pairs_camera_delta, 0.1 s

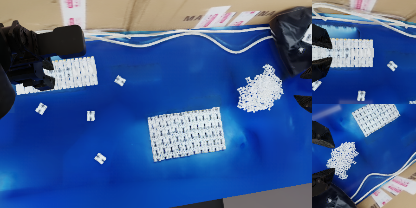R 309 -35 794, -49 -2 87, 38 -90 20, 44. L -232 -66 811, 6 10 99, 17 98 -11, 19. Camera 851, 19 -14 -97

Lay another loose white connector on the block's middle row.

R: position x=+0 y=+0 z=+0 rotation rx=+0.1 ry=+0.0 rz=+0.0 grip=+1 | L: position x=+0 y=+0 z=+1 rotation rx=-0.1 ry=-0.1 rz=+0.1 grip=-5
